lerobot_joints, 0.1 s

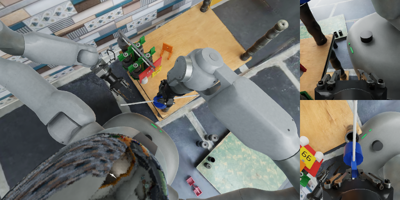R joints 59 69 -61 106 -131 37 77, 257 81 612, -22 20 -96, -69 -73 0, 12. L joints 55 20 23 -120 -25 -34 29, 213 231 385, 3 -75 -66, -95 17 -24, 39. Camera 128 8 1257, 16 14 -98, 67 -75 0
{"right_j1.pos": 58.5, "right_j2.pos": 69.0, "right_j3.pos": -61.3, "right_j4.pos": 106.2, "right_j5.pos": -131.2, "right_j6.pos": 36.6, "right_j7.pos": 76.7, "right_grip.pos": 12, "left_j1.pos": 55.2, "left_j2.pos": 20.2, "left_j3.pos": 23.0, "left_j4.pos": -120.3, "left_j5.pos": -25.1, "left_j6.pos": -33.8, "left_j7.pos": 29.1, "left_grip.pos": 40}

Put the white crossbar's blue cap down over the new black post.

{"right_j1.pos": 62.3, "right_j2.pos": 67.5, "right_j3.pos": -67.2, "right_j4.pos": 105.7, "right_j5.pos": -128.8, "right_j6.pos": 31.6, "right_j7.pos": 74.9, "right_grip.pos": 0, "left_j1.pos": 55.2, "left_j2.pos": 20.2, "left_j3.pos": 23.0, "left_j4.pos": -120.3, "left_j5.pos": -25.1, "left_j6.pos": -33.8, "left_j7.pos": 29.1, "left_grip.pos": 42}
